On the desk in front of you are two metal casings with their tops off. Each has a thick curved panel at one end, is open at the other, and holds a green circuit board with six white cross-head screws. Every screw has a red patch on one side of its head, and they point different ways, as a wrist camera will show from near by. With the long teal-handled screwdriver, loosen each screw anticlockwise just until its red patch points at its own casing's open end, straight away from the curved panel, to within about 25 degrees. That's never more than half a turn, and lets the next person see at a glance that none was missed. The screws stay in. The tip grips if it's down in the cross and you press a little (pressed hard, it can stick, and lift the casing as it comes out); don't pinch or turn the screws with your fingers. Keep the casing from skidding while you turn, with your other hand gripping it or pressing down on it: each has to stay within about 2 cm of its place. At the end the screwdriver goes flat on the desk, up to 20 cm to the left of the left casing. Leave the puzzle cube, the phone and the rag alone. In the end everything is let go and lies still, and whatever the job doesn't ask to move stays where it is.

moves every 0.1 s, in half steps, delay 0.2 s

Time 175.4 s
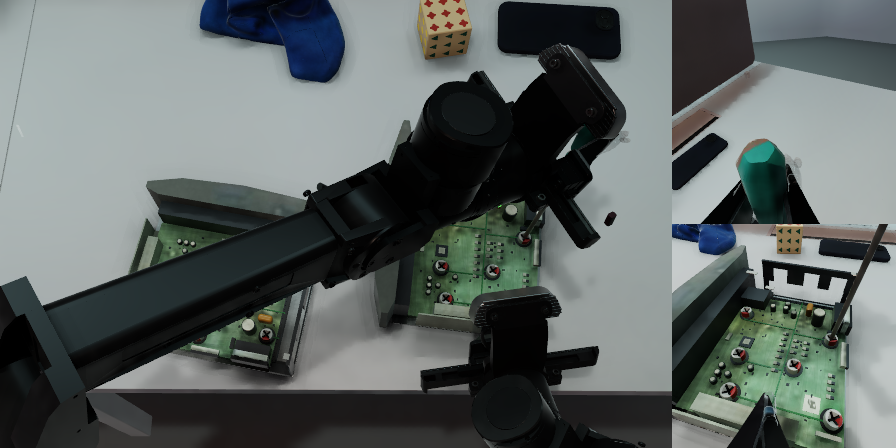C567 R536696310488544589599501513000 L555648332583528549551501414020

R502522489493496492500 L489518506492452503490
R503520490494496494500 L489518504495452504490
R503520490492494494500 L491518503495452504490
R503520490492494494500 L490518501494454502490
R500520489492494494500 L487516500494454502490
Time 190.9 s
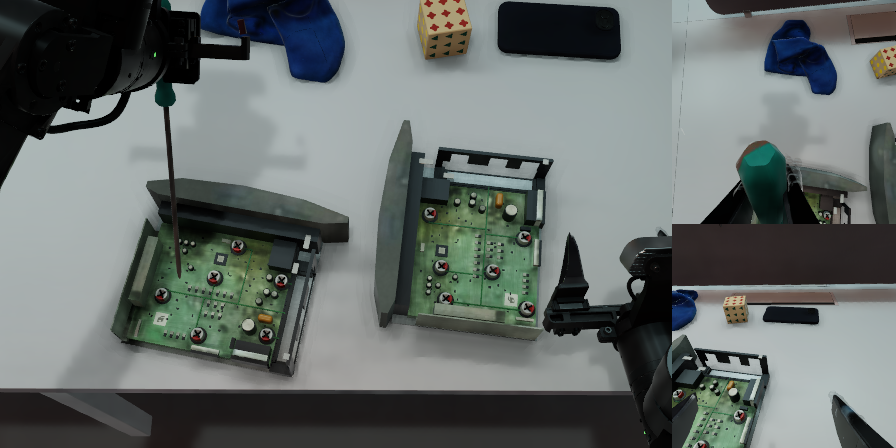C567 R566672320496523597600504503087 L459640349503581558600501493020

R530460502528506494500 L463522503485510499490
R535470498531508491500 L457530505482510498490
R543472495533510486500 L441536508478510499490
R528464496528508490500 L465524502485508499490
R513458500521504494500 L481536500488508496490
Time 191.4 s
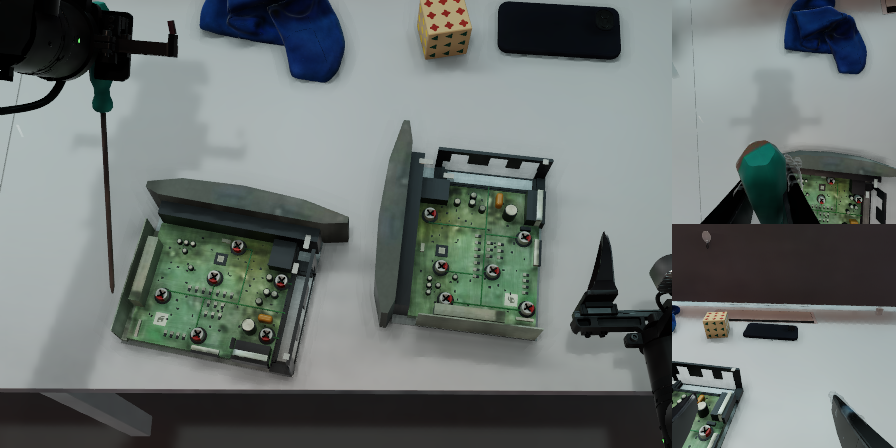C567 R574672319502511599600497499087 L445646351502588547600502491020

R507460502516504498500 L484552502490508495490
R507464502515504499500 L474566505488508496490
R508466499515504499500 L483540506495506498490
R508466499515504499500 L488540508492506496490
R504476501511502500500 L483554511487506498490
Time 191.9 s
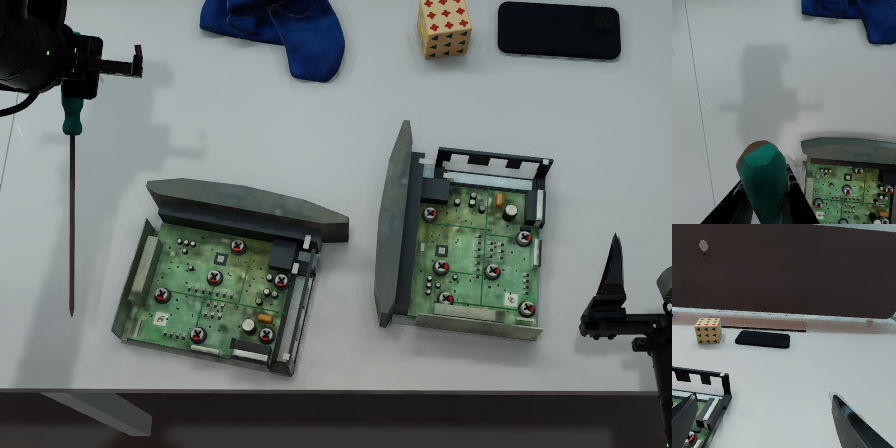C567 R574670319502507600600495499087 L438656350502593538599502489020

R504486501506502500500 L477570508482508498490
R503492501 L483548506489506498490
R502496499 L494544506488506496490
L496558508482504498490
L496574508476504498490
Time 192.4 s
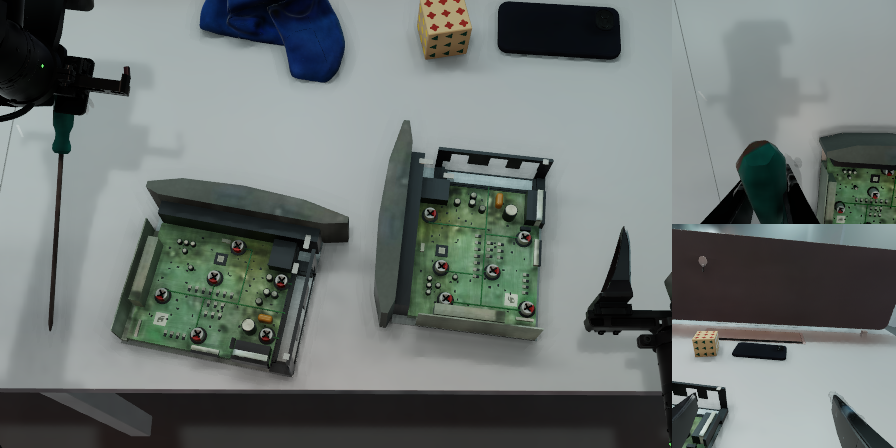C567 R575667319503501600600495497087 L432668352501596527599503487020

L497550503482504498490
L500546500482504498490
L503556501477502500490
L504574501471502502490
L503576497467502501490
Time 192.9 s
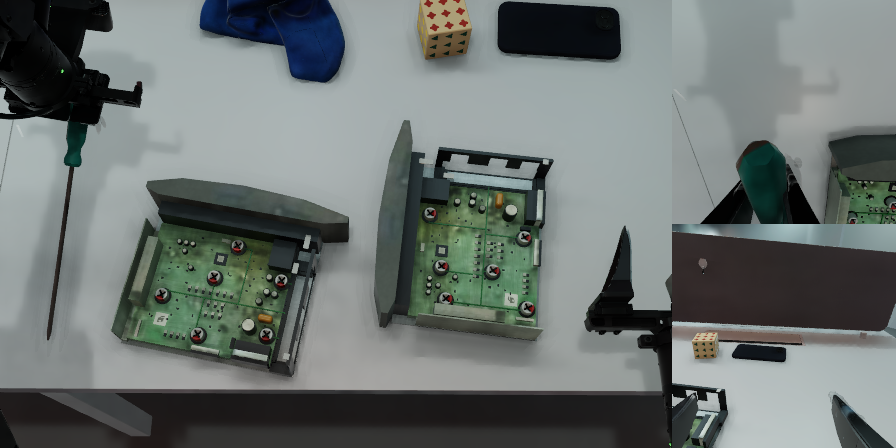C567 R575667319503501600600495497087 L431682354500599513599502484020

L503566497469500503490
L504556492473500501490
L505528490483500500490
L503520490485500499490
L502522493487500498490
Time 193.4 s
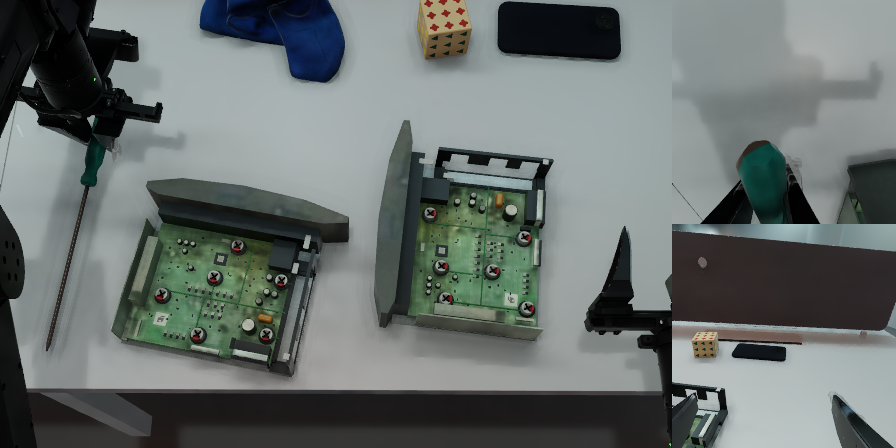C567 R575667319503501600600495497087 L430698355496600491598502483020

L503530490484498497490
L505524490485498499490
L503514490489498498490
L503510490490500497490
L503510490490500497490
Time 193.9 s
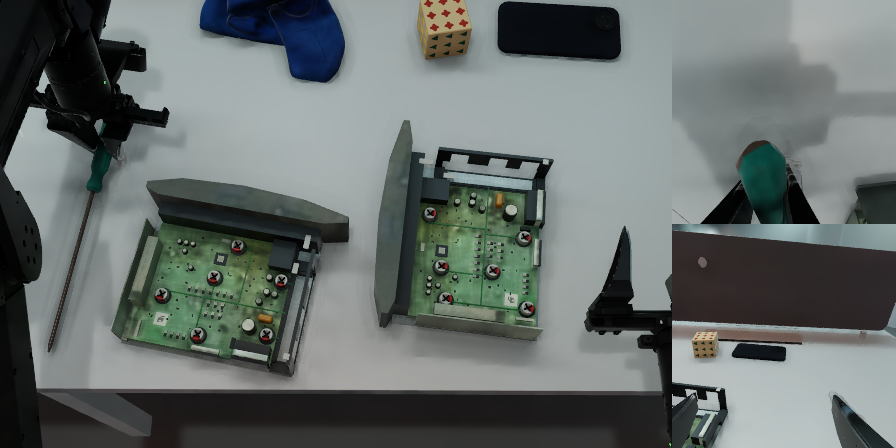C567 R575667319503501600600495497087 L430704356495598483599502483020

L505512490490500497490
L504514488489500498490
L503512490491500499490
L503506490493500498490
L503502490495498498490
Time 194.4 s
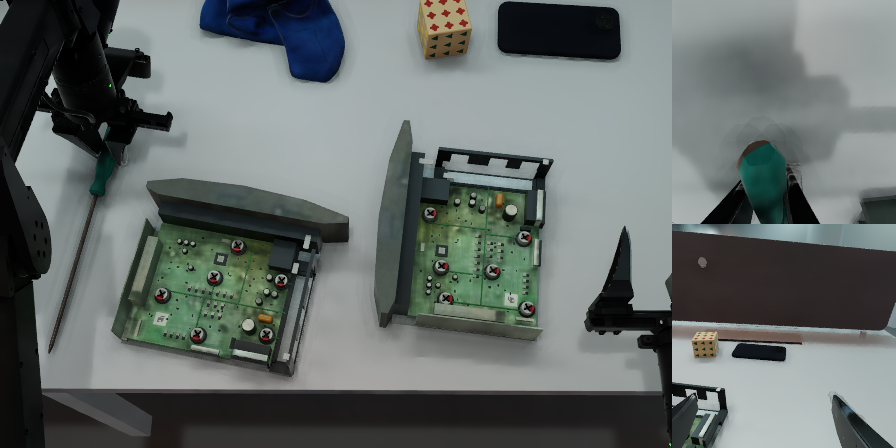C567 R575667319503501600600495497087 L430707356494598479598502483020

L503502490495498498490
L503504490495498498490
L503504490495500498490
L503502490495500498490
L504502492
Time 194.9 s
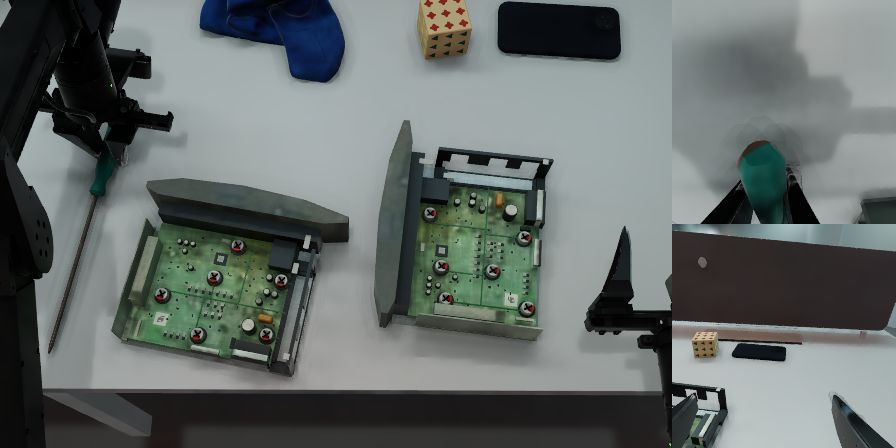C567 R575667319503501600600495497087 L430707356494597479599502483020

L504502492
L504502492
L502502495
L503502497
L503502497
L503502497499500498520
L503502497499500498520
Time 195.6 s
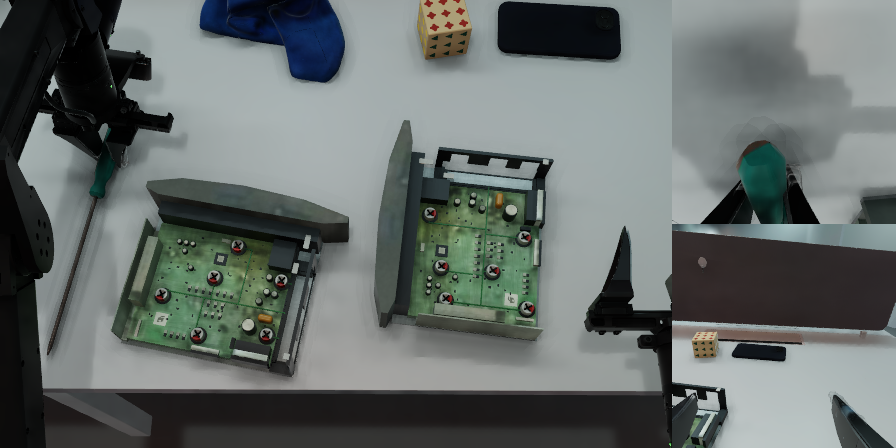C567 R575667319503501600600495497087 L430707355494597477599502483020

L502502499499500498516
L505502502
L505502502
L506502504
L506502504
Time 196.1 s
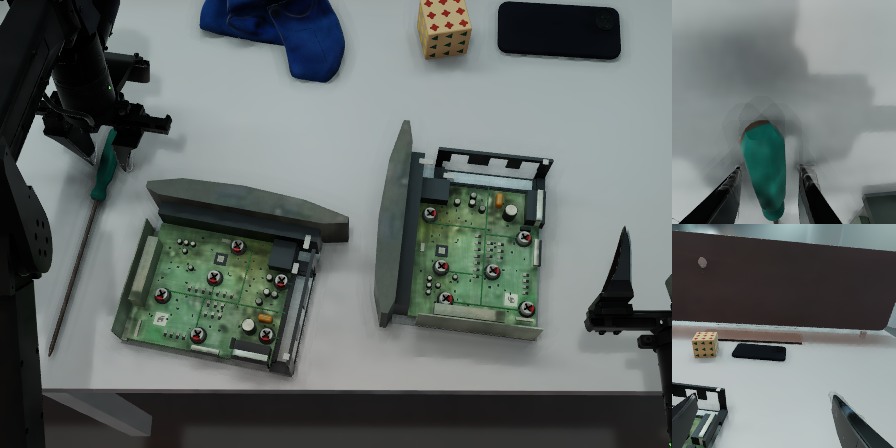C567 R575667319503501600600495497087 L430707355494597476599502483038

L504474501513500495500
L504446499527500492500
L496424495537500495500
L489410500542500498500
L488418490539500497540
L487426481537500497540
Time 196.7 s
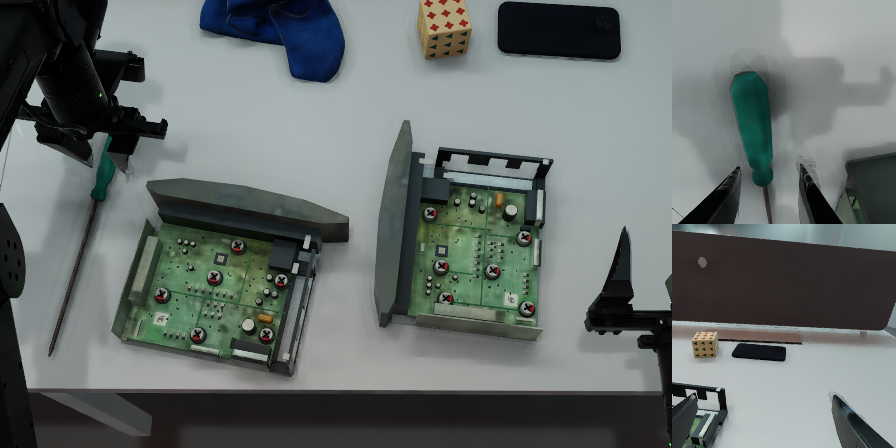C567 R575667319503501600600495497087 L431700350499599487599499483039

L483428476535500498535
L484428474535500498516
L487452488525500499506
L491472505515500501500
L491488512507498502500
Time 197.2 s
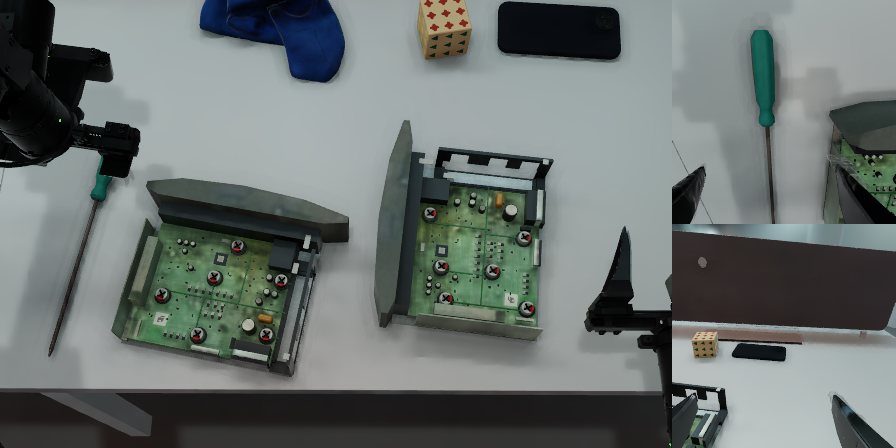C567 R575667319503501600600495497087 L430686342503599510599499483087

L493490509505498502500
L493490509505498502500
L493488509505500502500
L493490509505500502500
L494494506
L497496503
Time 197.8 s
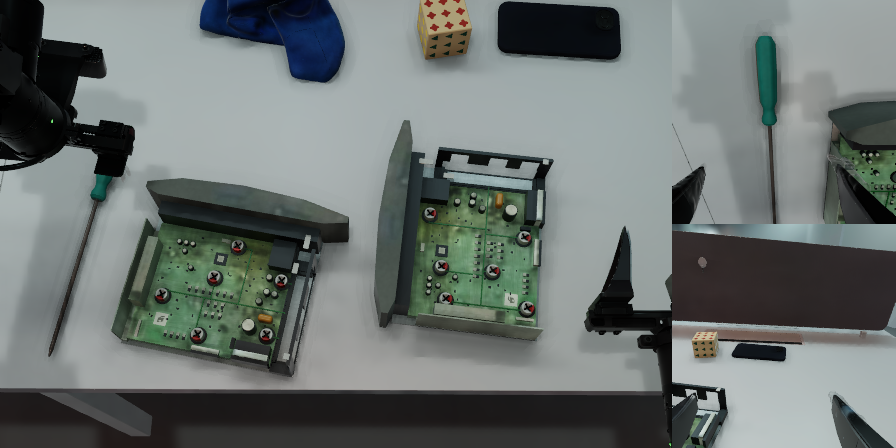C567 R575667319503501600600495497087 L430684342503599513599499483087

L497496503
L498496501
hold
hold
hold
